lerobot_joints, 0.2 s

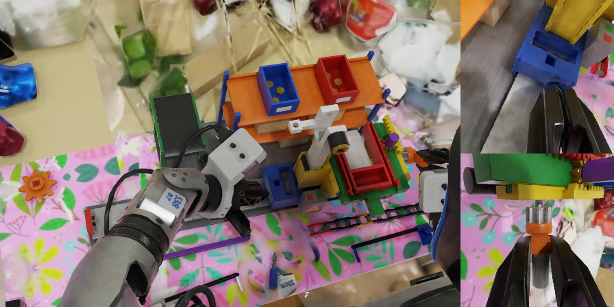R joints -52 -84 104 -17 13 8 -29, 238 -222 72, 70 23 -68, 71 -5 71, 14. L joints -48 42 -61 19 -45 16 -37, 258 6 38, 5 -80 -59, -92 -26 28, 0. Camera 20 194 715, 40 -21 -89, -28 -95 10
{"right_j1.pos": -51.6, "right_j2.pos": -83.8, "right_j3.pos": 103.7, "right_j4.pos": -17.1, "right_j5.pos": 12.8, "right_j6.pos": 8.0, "right_j7.pos": -29.0, "right_grip.pos": 17, "left_j1.pos": -47.5, "left_j2.pos": 42.4, "left_j3.pos": -60.6, "left_j4.pos": 18.8, "left_j5.pos": -44.7, "left_j6.pos": 16.1, "left_j7.pos": -36.8, "left_grip.pos": 0}

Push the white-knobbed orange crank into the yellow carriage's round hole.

{"right_j1.pos": -51.9, "right_j2.pos": -84.0, "right_j3.pos": 103.6, "right_j4.pos": -18.1, "right_j5.pos": 13.3, "right_j6.pos": 8.7, "right_j7.pos": -28.8, "right_grip.pos": 0, "left_j1.pos": -47.5, "left_j2.pos": 42.4, "left_j3.pos": -60.7, "left_j4.pos": 18.8, "left_j5.pos": -44.7, "left_j6.pos": 16.1, "left_j7.pos": -36.7, "left_grip.pos": 0}
